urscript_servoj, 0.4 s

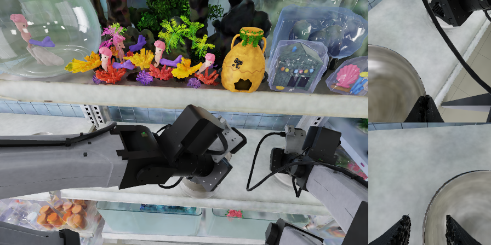R joints -29 56 19 -7 -14 -13, 261 -331 76, 72 -14 -68, -18 -98 0, 34. L joints -65 76 51 -16 -2 -4, 171 -119 173, 35 -67 -65, -87 -49 3, 4. Camera -83 -4 555, 73 -5 -68, -5 -100 2
servoj([-0.5042, 0.9846, 0.3382, -0.1238, -0.2435, -0.2265]) # right
rq_move(162) # right
servoj([-1.1278, 1.3237, 0.8964, -0.2772, -0.0355, -0.0695]) # left
rq_move(243) # left

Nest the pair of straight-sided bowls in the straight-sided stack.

servoj([-0.5034, 0.9846, 0.3373, -0.1202, -0.2400, -0.2245]) # right
rq_move(163) # right
servoj([-1.1237, 1.3503, 0.8371, -0.2401, -0.0472, -0.0775]) # left
rq_move(255) # left
